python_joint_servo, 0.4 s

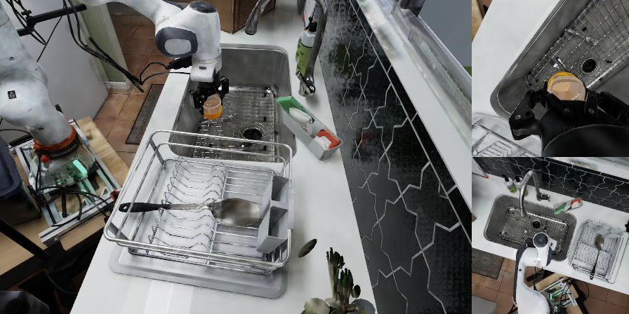R joints -18 2 -12 -128 3 131 62, 462 -261 266, 1 1 -100, 100 -6 1, 75. Camera 28 -891 895, 43 49 -76, 76 -66 0
arm.servo_j([-0.313, 0.042, -0.214, -2.239, 0.046, 2.287, 1.075])
arm.gripper.move(0.075)

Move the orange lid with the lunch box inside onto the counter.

arm.servo_j([-0.260, -0.338, -0.119, -2.513, -0.034, 2.179, 1.300])
arm.gripper.move(0.034)
